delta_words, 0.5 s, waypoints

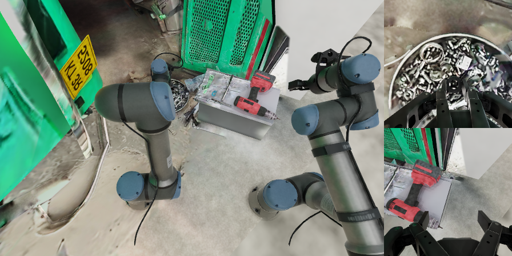R 443 666 514, 3 88 47, 100 0 -7, 88. L -144 1030 781, 3 96 27, 99 0 -11, 30. Camera 1068, 0 89 45, 100 0 0

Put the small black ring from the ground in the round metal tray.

L up 1 near 1 tipaway 0 open 13
